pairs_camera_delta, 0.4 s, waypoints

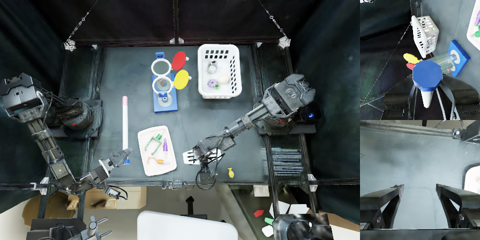R 88 174 944, 0 38 92, -99 11 -4, 53. L -185 113 783, 78 -43 44, -36 26 90, 14. Camera 1021, 0 -29 -96

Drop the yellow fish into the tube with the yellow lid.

R: position x=+149 y=+56 z=-1 rotation rx=-4.3 ry=-0.5 rz=-2.7 grip=+1 | L: position x=+0 y=+0 z=+0 rotation rx=+0.0 ry=+0.0 rz=-0.1 grip=-14
